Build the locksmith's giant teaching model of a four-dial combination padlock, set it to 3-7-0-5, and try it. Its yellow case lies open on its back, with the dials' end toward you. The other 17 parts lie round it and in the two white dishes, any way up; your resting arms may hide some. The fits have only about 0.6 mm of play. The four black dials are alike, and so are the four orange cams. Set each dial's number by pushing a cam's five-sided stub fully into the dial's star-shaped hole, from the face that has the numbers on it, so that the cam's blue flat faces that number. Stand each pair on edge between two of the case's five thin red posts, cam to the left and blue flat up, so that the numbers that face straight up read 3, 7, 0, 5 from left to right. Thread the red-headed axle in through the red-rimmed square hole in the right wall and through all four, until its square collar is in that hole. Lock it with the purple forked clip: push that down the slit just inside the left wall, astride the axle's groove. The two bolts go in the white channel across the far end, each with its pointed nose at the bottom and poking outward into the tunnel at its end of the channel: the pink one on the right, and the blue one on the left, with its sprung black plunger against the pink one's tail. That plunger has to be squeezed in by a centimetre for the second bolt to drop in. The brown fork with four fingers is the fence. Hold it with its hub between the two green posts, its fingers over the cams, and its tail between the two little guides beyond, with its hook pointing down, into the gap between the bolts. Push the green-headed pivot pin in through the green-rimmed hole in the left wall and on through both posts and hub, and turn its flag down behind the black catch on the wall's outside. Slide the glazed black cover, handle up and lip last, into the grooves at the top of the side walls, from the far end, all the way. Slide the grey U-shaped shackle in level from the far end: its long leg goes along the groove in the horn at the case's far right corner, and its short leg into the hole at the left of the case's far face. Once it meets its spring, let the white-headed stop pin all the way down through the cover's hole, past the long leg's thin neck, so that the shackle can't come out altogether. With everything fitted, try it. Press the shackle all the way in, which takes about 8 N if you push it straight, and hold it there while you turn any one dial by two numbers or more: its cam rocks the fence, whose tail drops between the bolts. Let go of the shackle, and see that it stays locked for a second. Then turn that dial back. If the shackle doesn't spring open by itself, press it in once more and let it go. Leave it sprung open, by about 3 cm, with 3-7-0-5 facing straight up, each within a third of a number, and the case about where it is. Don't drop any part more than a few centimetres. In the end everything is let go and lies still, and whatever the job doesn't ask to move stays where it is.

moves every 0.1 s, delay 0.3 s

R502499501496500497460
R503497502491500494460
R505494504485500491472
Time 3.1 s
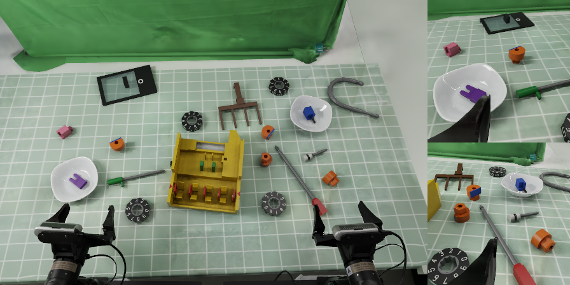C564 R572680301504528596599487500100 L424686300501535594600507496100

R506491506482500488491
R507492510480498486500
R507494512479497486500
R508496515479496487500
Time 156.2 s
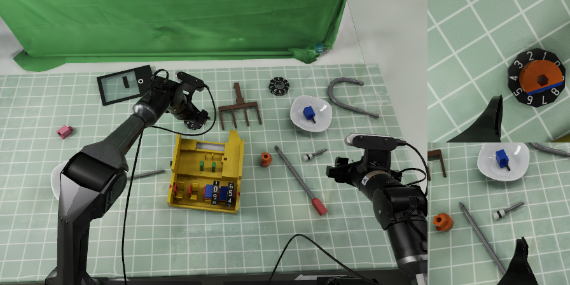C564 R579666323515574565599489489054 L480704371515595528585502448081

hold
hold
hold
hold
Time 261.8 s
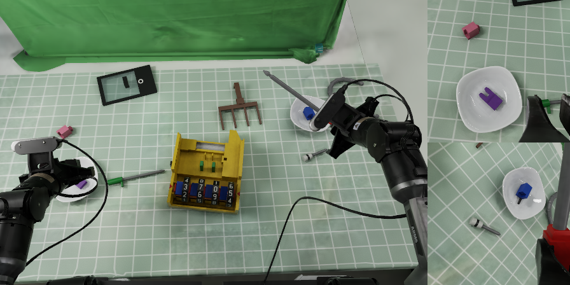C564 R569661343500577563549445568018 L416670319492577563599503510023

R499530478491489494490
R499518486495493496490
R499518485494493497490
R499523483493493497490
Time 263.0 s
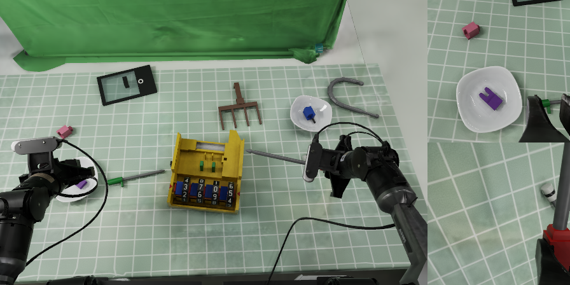C564 R569689323498593536518465592018 L416670319492577563599503510023

R499525475488495500490
R499522477489495500490
R499514484493496500490
R499511486494497500490
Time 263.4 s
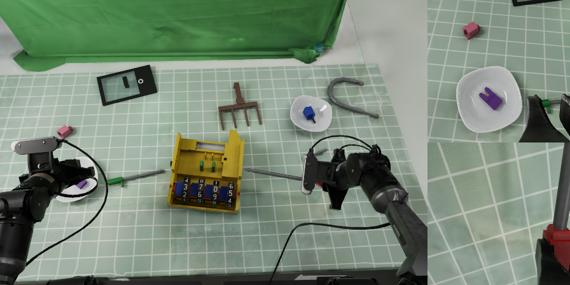C564 R569699315497598522514479597018 L416670319492577563599503510023

R499510488495498500490
R498509489495498500490
R498508490496498500490
R498507492497497500490
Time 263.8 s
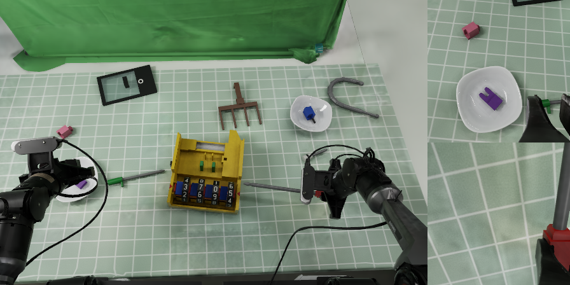C564 R569704310497599514512486598018 L416670319492577563599503510023

R499506493497497500490
R499506493497497500490
R498506493497497500490
R498504495498497500490
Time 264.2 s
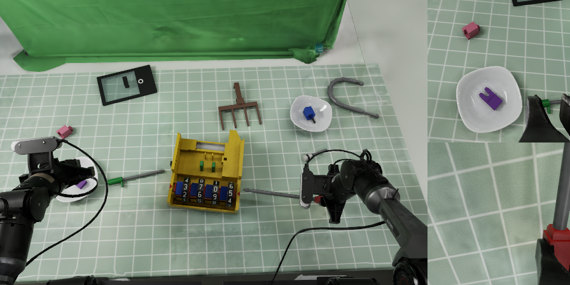C564 R569707307497599510511490599018 L416670319492577563599503510023

R498502497
R498500498
R498499498
R499499499
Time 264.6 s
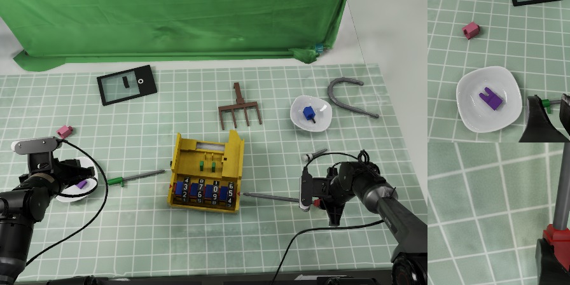C564 R569709305497600507511493599018 L416670319492577563599503510023

R499499499
hold
hold
hold
hold
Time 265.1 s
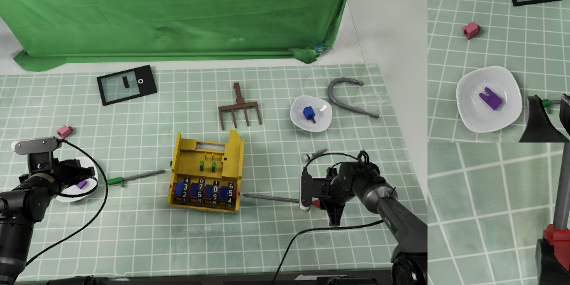C564 R569709305497600507509493599018 L416670319492577563599503510023

hold
R498499500
R496500500
R495500500
R494499501
R493499501
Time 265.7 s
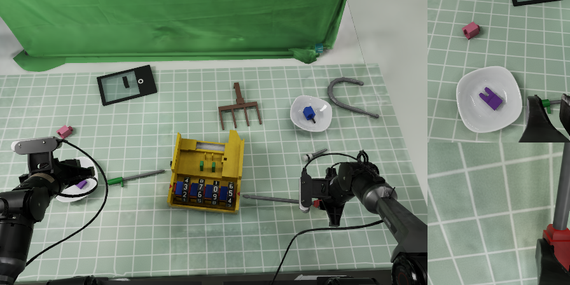C564 R569709305497600507508494599018 L416670319492577563599503510023

R492499502
R492499502
R490499503
R487499503
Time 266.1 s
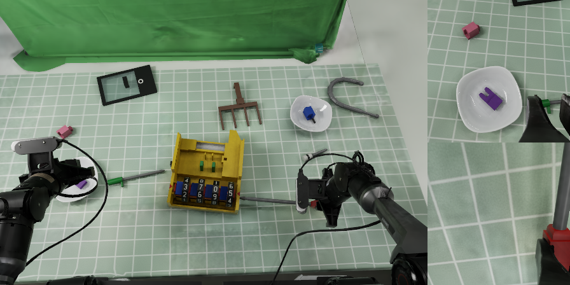C564 R567709305497600506507494600018 L416670319492577563599503510023

R484499503
R482499503500502503490
R479499504500501503490
R500500500500500500490
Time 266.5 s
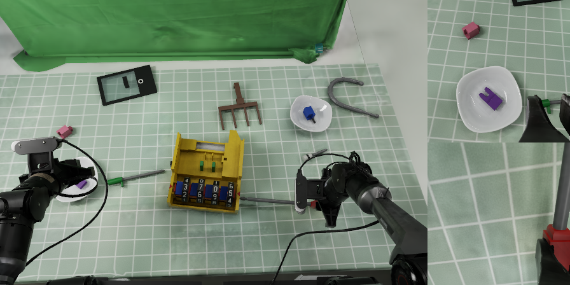C564 R567709305500600506507494600018 L416670319492577563599503510023

R500500500
hold
hold
hold
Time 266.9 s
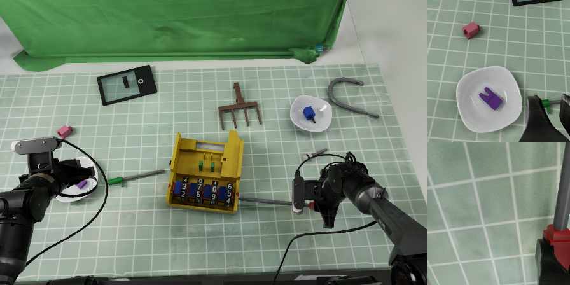C564 R566709304501600505507495600018 L416670319492577563599503510023

R501499501
R504499501501502502490
R506498502501503502490
R507498503502503502490
R505498502502502501490
